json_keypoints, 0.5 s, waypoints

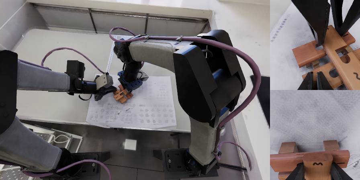R 306 14 46, -16 16 -97, -81 -58 4, 28. L 311 82 41, 16 -83 -53, -98 -20 1, 4. Camera 57 1 552, 44 -4 -90, -4 -100 3
{"right": {"points": [325.0, -4.9, 162.6, 324.9, 28.4, 44.9, 286.3, 0.5, 46.7]}, "left": {"points": [291.2, 181.7, 104.4, 299.2, 79.2, 41.4, 322.7, 84.0, 41.1]}}

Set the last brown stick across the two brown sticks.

{"right": {"points": [325.6, -6.2, 176.2, 334.6, 31.8, 58.2, 282.7, -6.8, 59.6]}, "left": {"points": [290.6, 181.0, 104.5, 298.6, 79.7, 39.6, 321.0, 84.5, 39.0]}}
